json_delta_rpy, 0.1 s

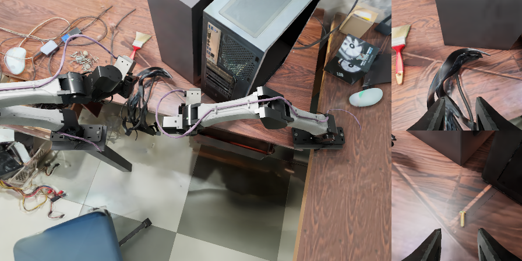R 114 19 50, 74 2 -67, 0 -100 -2, 32. L 170 232 172, 65 -43 -63, -55 -84 0, 26. Camera -287 -6 979, 30 1 -95, 1 -100 -1

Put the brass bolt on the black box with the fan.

{"right": {"position": {"x": -0.6, "y": 0.2, "z": 0.6}, "rotation": {"roll": 0.2, "pitch": 0.1, "yaw": 0.1}, "grip": 0.35}}
